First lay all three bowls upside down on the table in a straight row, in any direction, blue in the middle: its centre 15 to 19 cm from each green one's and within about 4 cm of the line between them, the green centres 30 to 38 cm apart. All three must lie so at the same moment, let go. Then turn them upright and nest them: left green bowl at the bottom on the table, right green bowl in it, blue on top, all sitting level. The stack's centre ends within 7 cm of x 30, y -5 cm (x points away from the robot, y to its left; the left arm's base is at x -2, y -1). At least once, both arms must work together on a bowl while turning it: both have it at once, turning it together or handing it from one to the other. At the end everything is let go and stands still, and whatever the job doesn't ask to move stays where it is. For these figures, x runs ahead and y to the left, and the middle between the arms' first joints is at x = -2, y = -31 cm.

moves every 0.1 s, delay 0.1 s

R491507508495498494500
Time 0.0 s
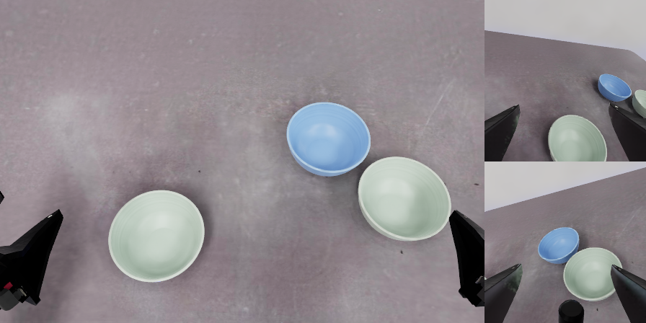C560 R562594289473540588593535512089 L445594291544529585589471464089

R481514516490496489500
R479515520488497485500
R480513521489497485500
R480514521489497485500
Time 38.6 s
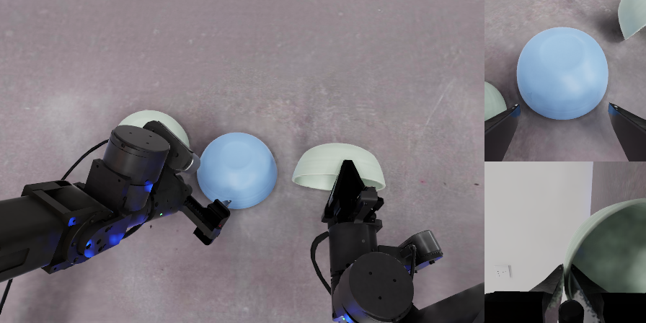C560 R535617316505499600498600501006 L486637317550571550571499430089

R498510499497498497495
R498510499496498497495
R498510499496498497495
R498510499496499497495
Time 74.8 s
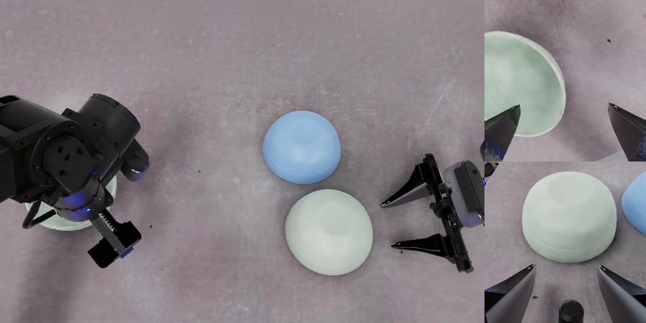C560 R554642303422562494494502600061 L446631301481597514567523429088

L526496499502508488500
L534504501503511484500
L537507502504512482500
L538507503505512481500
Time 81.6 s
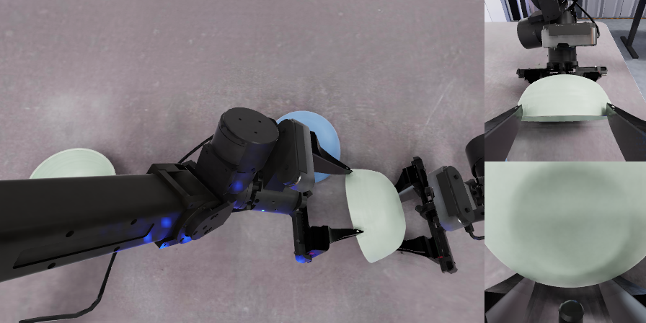C560 R552647304424565496494500600061 L538621303593536503502502400084

R503497498498500503500 L511510500497497506500
R501497500499500503500 L508511501497497505500
R499497500 L506511501497497505500
R498497500 L505512501497497505500
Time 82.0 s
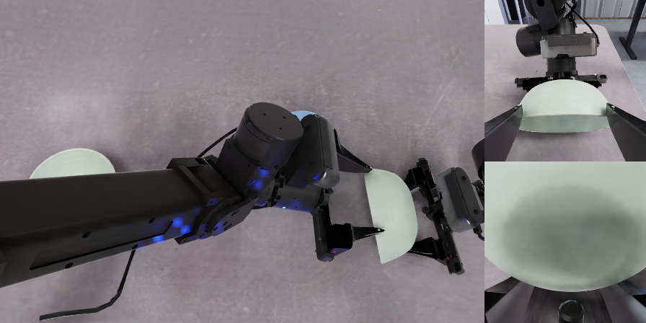C560 R554647304423564495493500600061 L544619303593536502502501400084

R498497500 L505512501498497505500
R498497500 L505512502498497505500
R498497500 L504513502498497505500
R498497500 L503513502498497505500
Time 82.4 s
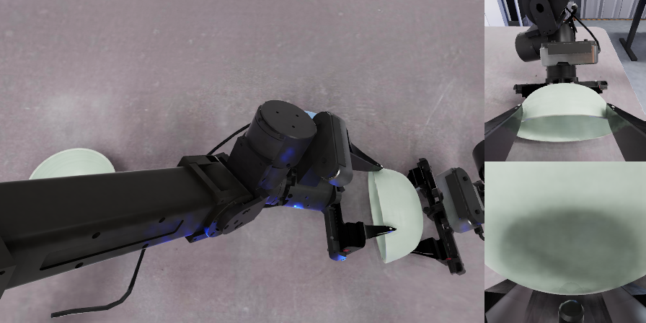C560 R554647304423564495493500600061 L547618303593536502502501400083

R498497500 L500514501498497506500
R498497501 L498515501498497506500
R498497500 L497515501498498505500
R498497500 L497515501498498505500
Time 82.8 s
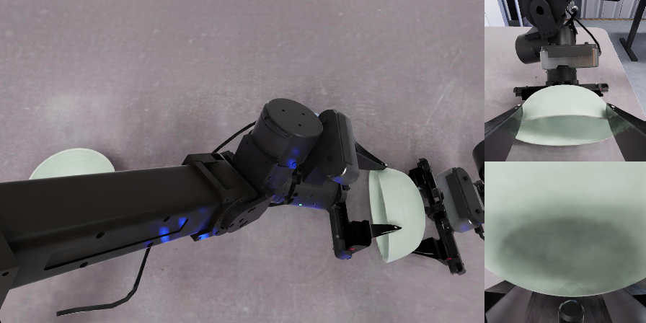C560 R554647304423563495493500600061 L548617303593536502502500400083

R498498501 L497515501498498505500
R498498501 L497515501498498505500
R498498501 L497514501498498505500
R498498501 L497514501498498504500
R498498500 L497514501499498504500
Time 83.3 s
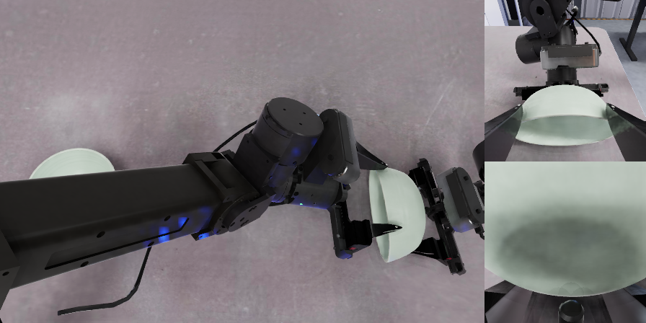C560 R554647304423563495493501600061 L548617303593537502502500400083

R498498500 L497514501499498504500
R498498501 L497514501499498504500
R498498501 L497514501499498504500
R498498500 L497514501499498504500
R498498500 L497514501499498504500
R498498500 L497514501498498504500
R498498500 L497514501499498504500
R501498501500501501528 L506514501498498505500
R503498501500501501528 L515514502499498505500
R507501501501499499516 L518512501499498504500
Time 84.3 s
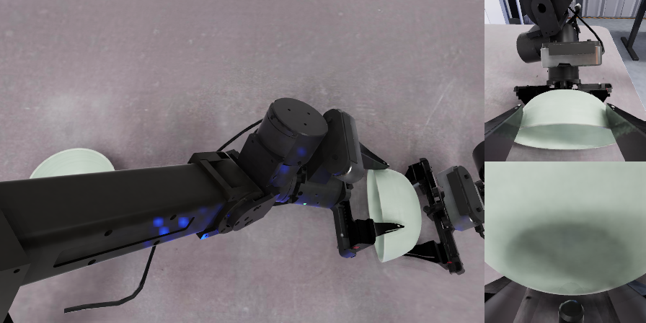C560 R553646304421561495495502600080 L550618304593538503503500400083

R512505501502498496500 L515510500499499503500
R512505501502498496500 L512510500498499503500
R510504501502498496500 L506511499498499503500
R508504500503498496500 L504511499498499503500
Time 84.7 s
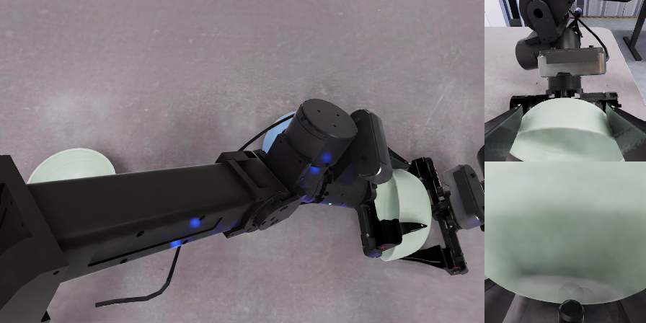C560 R555646304420560495496503600089 L556618304593538504504501400083

R507504500502498496500 L505511499497499503500
R507504500502498496500 L506512499497499503500
R507504500502497496500 L505513499498499504500
R507504500502497496500 L505513499498499504500
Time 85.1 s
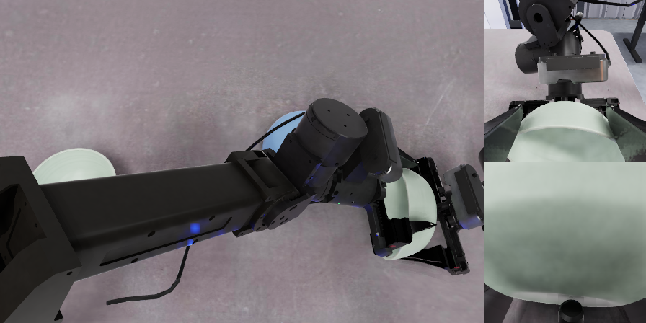C560 R555646304420560495496503600089 L559618305593537504504501400083

R506503500502498497500 L505513498498500504500
R504503499 L503512498498500503500
R502502500 L500511499498500503500
L499511498498500503500
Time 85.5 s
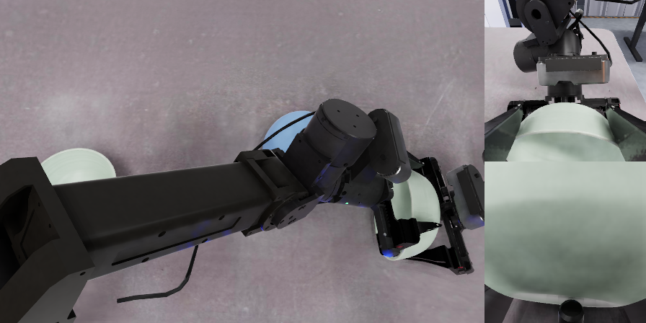C560 R557646304421562495496502600089 L561618305592538504504501400083

L499510498498499503500
L499510498498499503500
L499510499498499503500
L498509499
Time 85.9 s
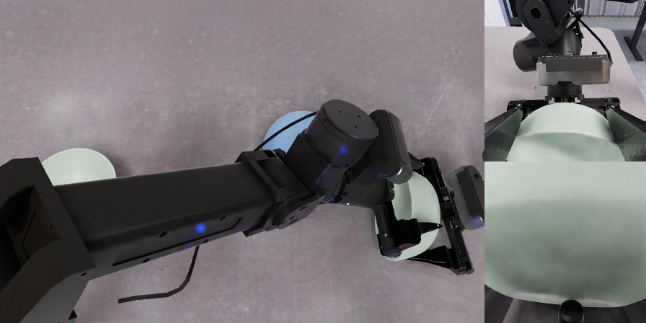C560 R557647304422562495495502600089 L561619305592538504504501400083

L498509499
L498509499
L498509499
L498509499
L498509499
L498509499
L498509499
L498509499
L498509499
R503500500 L499506499498500502506
R505500500 L500503499498500502506
R507501500 L500494499
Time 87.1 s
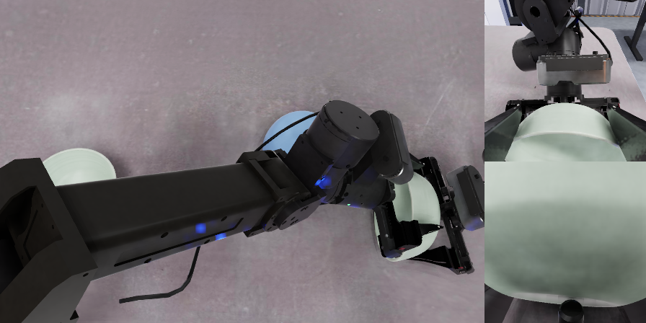C560 R557647304422562495494500600089 L561619305592539504504500400087

R508501500 L500487499
R508502500 L501483499
R508503500 L502482499
R507504500 L500479499501502497500
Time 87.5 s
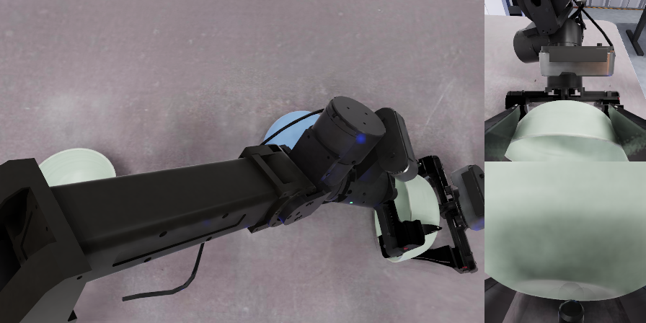C560 R558646304421561495493499600089 L561620305590544505506498400089

R507504500498501498500 L499477498502502496500
R507504499498501498500 L499475499502502495500
R507505499498501498500 L499474500503502494500
R507506498498501497500 L498474500503502494500
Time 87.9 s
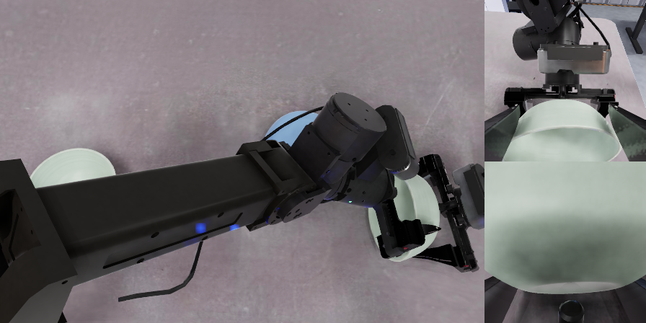C560 R558645304420560495493499600089 L560619304589546504506497400089

R506505498498501497500 L498474501503502494500
R504504499 L500476502503502494500
R503503499 L501479502503502495500
R502502499 L502480502503502495500
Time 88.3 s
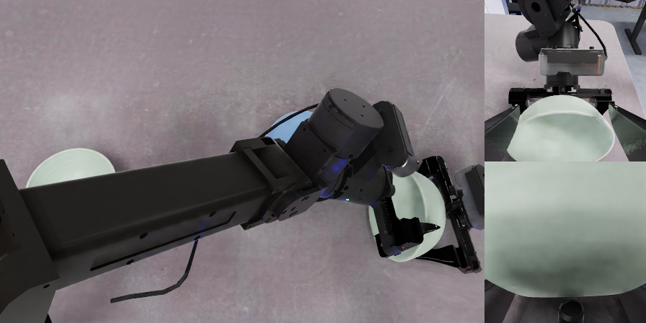C560 R559646304421562495494501600089 L558617304589546504506496400089

L502479502503501494500
L503478503504501494500
L503478503504502494500
L502483502503501495500
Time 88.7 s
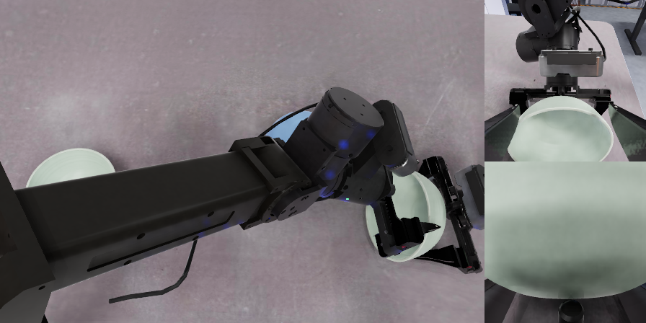C560 R560646304422562495494501600089 L559615304589544504506497400089

L501490501502501497500
L501495500
hold
hold
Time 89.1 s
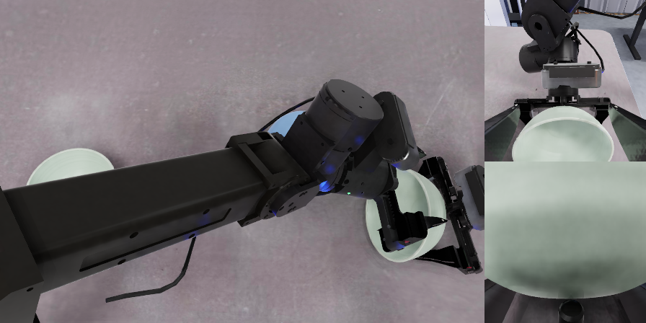C560 R560647304422562495494501600089 L559612304591541504505499400089

hold
L490502496496495501500
L480504491492490503500
L480506488491486504500
L486508487491485504500
L492512485490485504500
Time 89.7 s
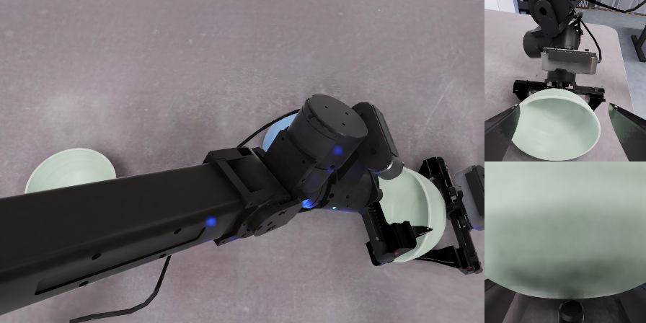C560 R560647304422562495494501600089 L552613300588546511516491402089

L494513485490485504500
L498513485490486504500
L501512487492487503500
L501512489493489503500
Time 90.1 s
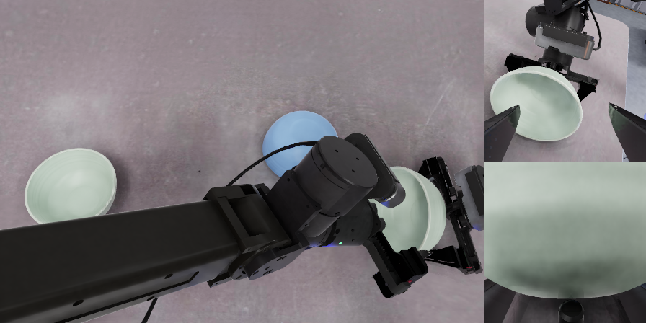C560 R560647304422562495494501600089 L551617294583552519532482407089

L499508495496493502500
L499506497497494502500
L499507496497494502500
L500508494496494502500
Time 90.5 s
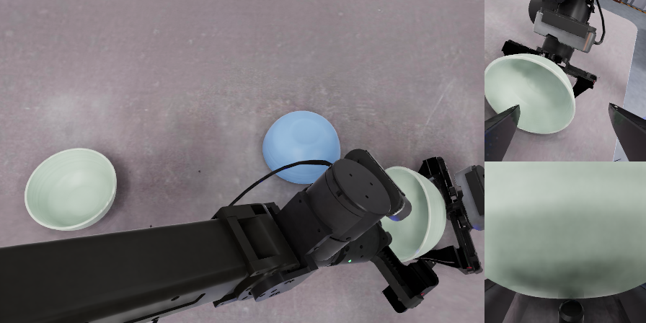C560 R560647304422562495494501600089 L551620291581555523540478411089

L500508494496494502500
L500509495497494502500
L500509495497495502500
L499508496497496502500
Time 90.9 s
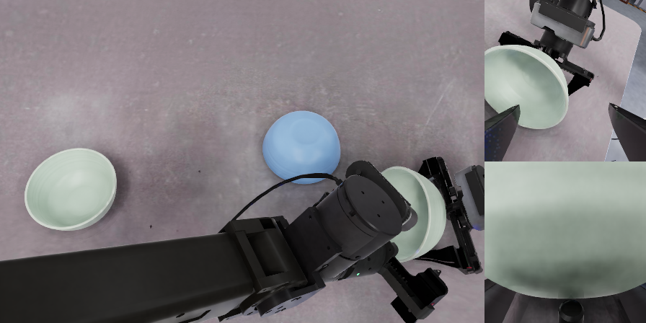C560 R560647304422562495494501600089 L552621289579557525545475414089

L498507499498497502500
L498506500
L499504501
L499504501
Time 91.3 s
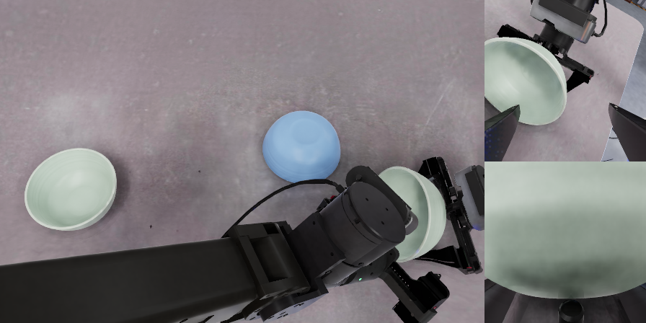C560 R560647304422562495494501600089 L552622288578558525547474416089

L499504501
L499503501
hold
hold
hold
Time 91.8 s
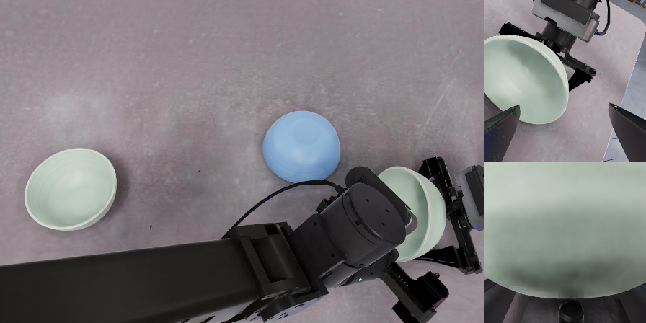C560 R560647304422562495494501600089 L552623288577559526548474416089

hold
L510508503503499500460
L520516506505498500460
L523515507505498499460
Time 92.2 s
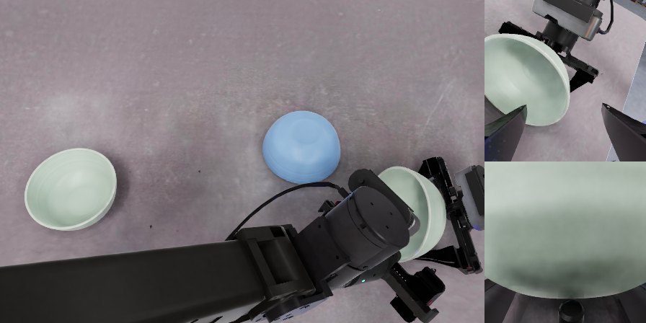C560 R560647304422562495494501600089 L554626289576559527549476416065

L521509508505498498460
L514502507504499498460
L508500504503499499474
L504498503502500499493
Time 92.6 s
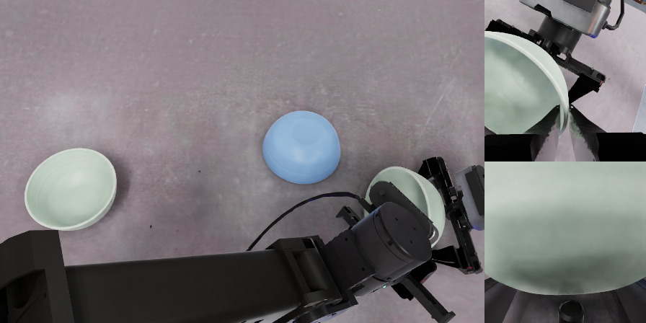C560 R560647304422562495494501600089 L560631290576557531551479416007

L503498502502500499495
L502498502501500499495
L502497501501500499495
L502498501
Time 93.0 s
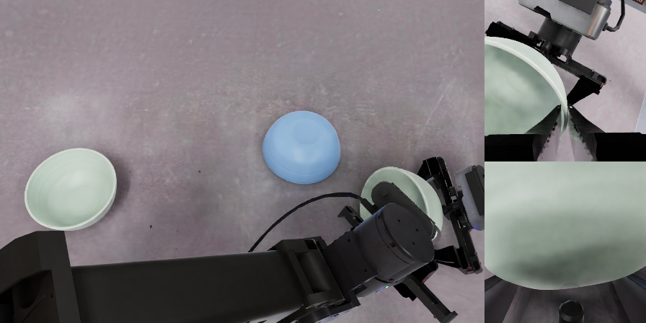C560 R560647304422562495494501600089 L561631290576557532551479416006

L501498501
L491489501500500500495
L480480501500499502495
R505492502 L471476502498498505495
R511485504 L466479504497497507495
R511484504 L470489503496497507495
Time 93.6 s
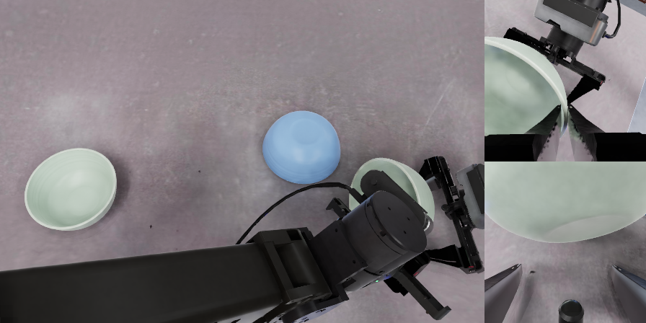C560 R561645304422562495495502600089 L554623291573560533553480418006

R505487507 L468494503496496509495
R500489512 L464494502495496510495
R498491514 L461492504495495510495
R493495517 L460494505494494510495
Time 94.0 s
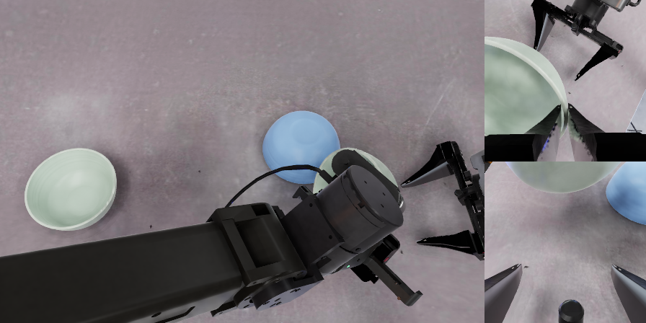C560 R563641308422563496495501600089 L542620293565569533559483421006

R489497521 L458497504494494511495
R486498524 L459497503494494511495
R484498525 L459497504495495511495
R483499527 L459497504495495511495
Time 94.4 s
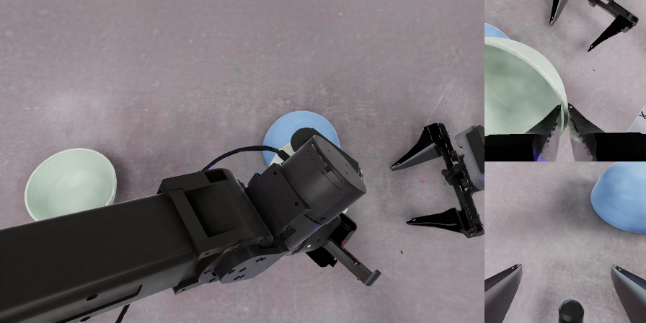C560 R560640316423563494494501600089 L527618295552579532567486427006

R483499528 L459496504495494511495
R483499528 L459497504495494511495
R483499528 L458497504495495511495
R483499528 L458497504495495510495
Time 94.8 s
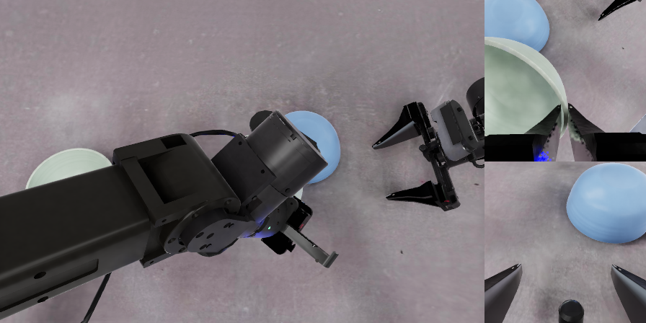C560 R554641327423564494494501600089 L512618297538588530573491433006

R483499527 L458497504495495510495
R483499526 L458497503495495511495
R482500526 L458497503495496511495
R488499516 L458497503495496511495
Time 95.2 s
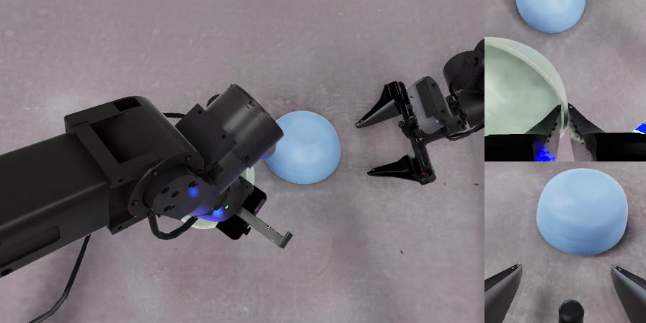C560 R549641337423564495494501600089 L497618300524593526579497438006

R495499505 L458497502495495511495
R499498501 L458497502495495511495
R499498502 L458498502495495511495
R498499502 L458499502495496511495
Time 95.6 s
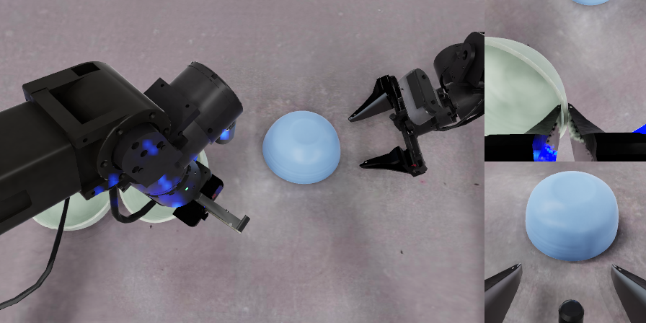C560 R547642340423564494494502600089 L482617302510597521583504444006

R498499502 L458499501495496511495
R499499501 L458501501494495512495
L458503501494495512495
L461505501494496511495
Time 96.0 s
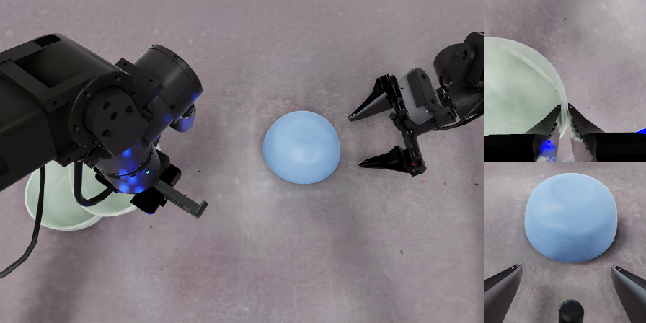C560 R547641340422563495495502600089 L467618304495599516585512449006

L474502499496498507495
L478502498497498506495
L479503498497498506495
L478504498496497507495
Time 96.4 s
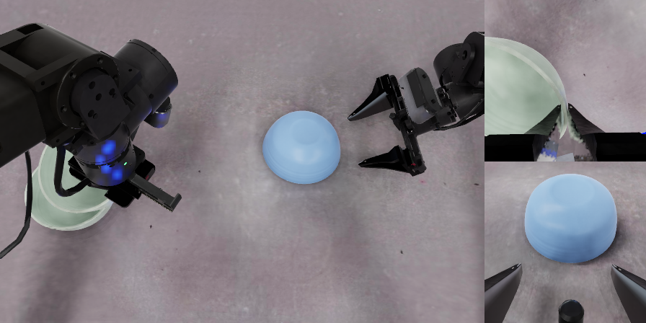C560 R547641340422563495495502600089 L458619306487598512586518452006

L481503497496498506495
L485502497497499505495
L487501497498499504495
L487501497498499504495
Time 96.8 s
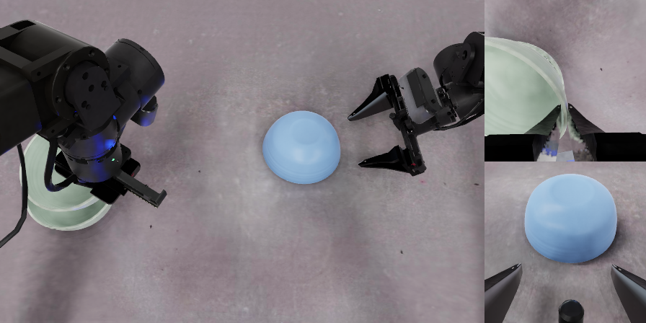C560 R547641340422563495495502600089 L453621307481598509586521453006

L488501496497499503495
L488502496497499504495
L488502496497499504495
L491500496498499503495
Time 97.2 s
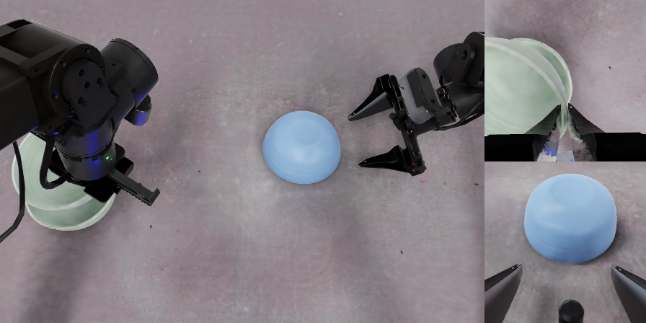C560 R547641340422563495495502600089 L450621308478597508586523454006

L494499495
L495499495
L495499495
L496499495
L496499495
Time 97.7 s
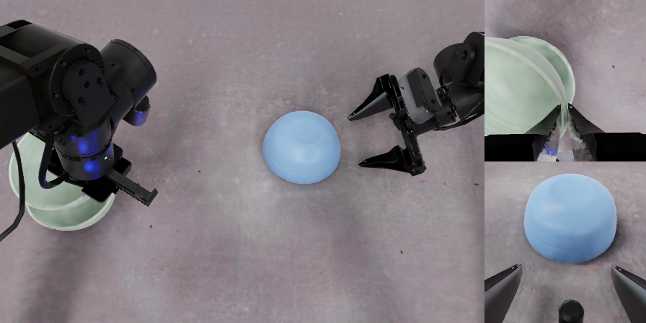C560 R547641340422563495495502600089 L449622308477597507586524454006

L497499497
L498499498
hold
hold
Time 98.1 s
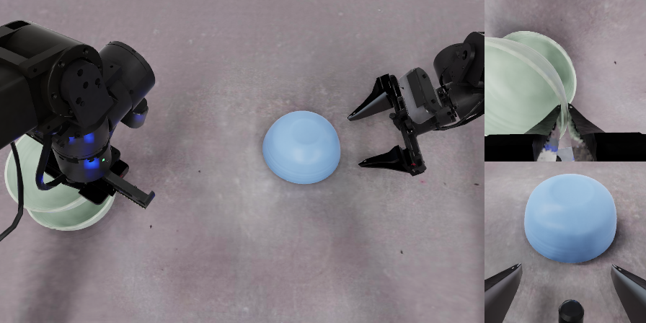C560 R547641340422563495495502600089 L448622307476597506585524454006

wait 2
L499509499495500502495
L498516499491500504495
L498515499492500503495
L499511500494500502495
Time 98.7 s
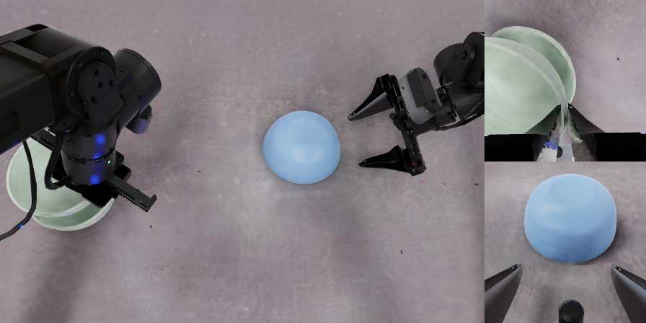C560 R547641340422563495495502600089 L447625306473596499585524452006

L499510500496500502495
L500511499496501501495
L500508500497501501495
L500508500
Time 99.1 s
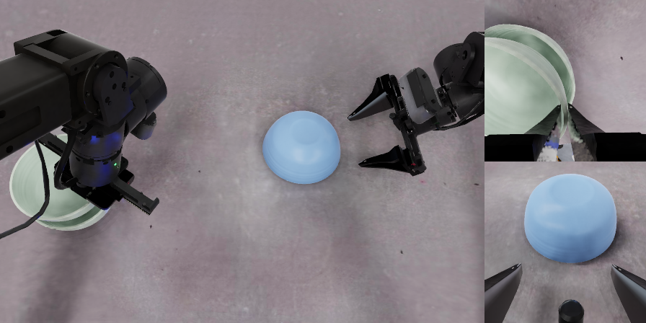C560 R547641340422563495495502600089 L447629306470595494584523451006

L500508500
L500509501
L500509501
L501506500
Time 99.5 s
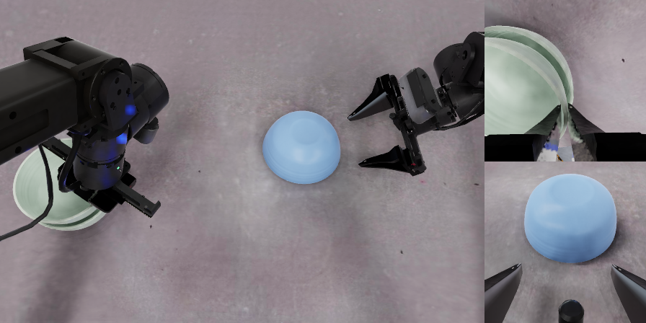C560 R547641340422563495495502600089 L447632306470595494584523451006

L501502500
hold
hold
R500500500500500500471 L500501500499500500540
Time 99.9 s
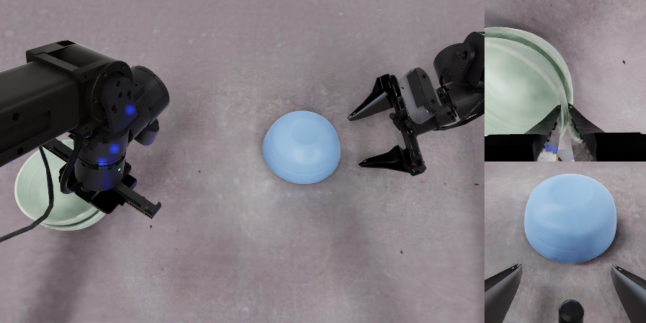C560 R547641340422563495495502600089 L447632306470595494584523451006

R500500500500500500471 L500501500499500500540
R500500500500500500484 L501501500499500500540
L501500500499500500540
L500500500499500500540
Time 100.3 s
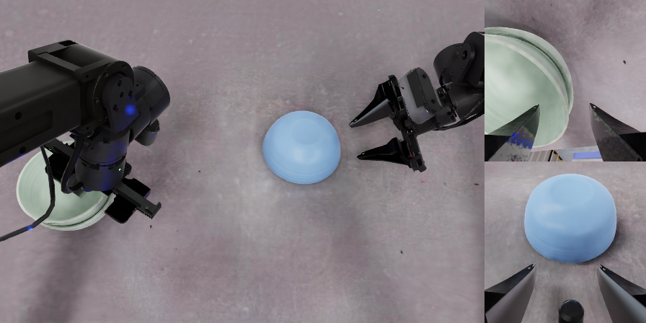C560 R547641340422563495495502600061 L447633306469595493584524451057

L500500500499500500524
L501501500500500499508
hold
hold
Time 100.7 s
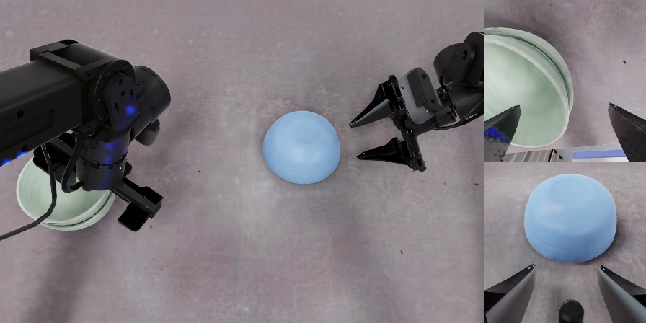C560 R547641340422563495495502600061 L447633306469595493584523451088

hold
L501487500
L502474500
L505469502501501499500
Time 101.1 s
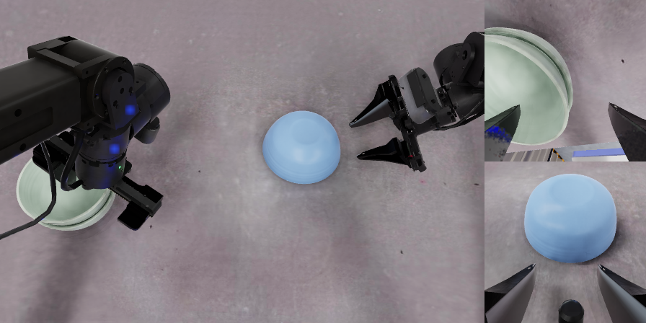C560 R547641340422563495495502600061 L447630306470595493584523451088

L507472502501502498500
L514481506502506493500
L520487509504509489500
L525493514506511486500
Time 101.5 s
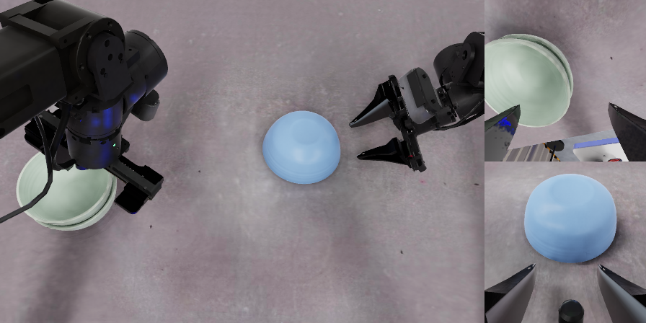C560 R547641340422563495495502600061 L451621308475597496583519448088

L528496517507513484500
L529500519508513483500
L529503519509513483500
L528507518509513483500
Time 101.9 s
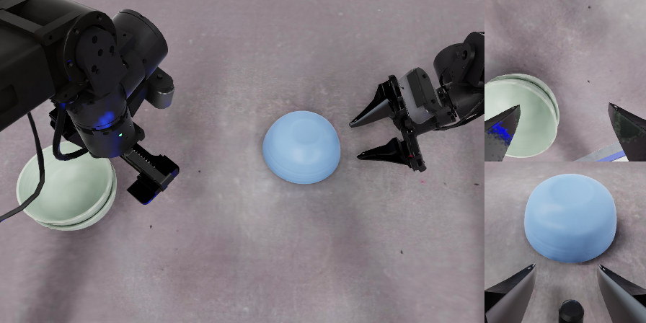C560 R547641340422563495495502600061 L460620313495600506577508437088

L528508519509513482500
L528508519509513482500
L529508519509514482500
L529508519509514482500
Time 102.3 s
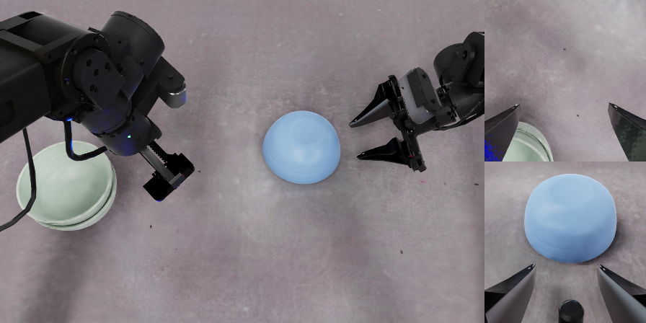C560 R547641340422563495495502600061 L470624319518597514567498426088

L530507520509514482500
L530508519509513482500
L529508518509513482500
L529508518509514482500
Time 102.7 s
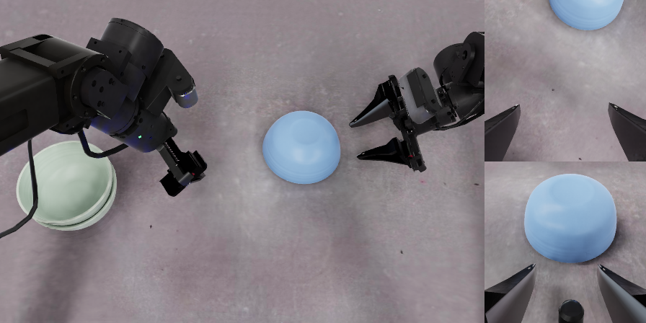C560 R547641340422563495495502600061 L480628325541589517553492416088

L529507518509514482500
L529507517509514482500
L529507517510514482500
L527510516510514482500
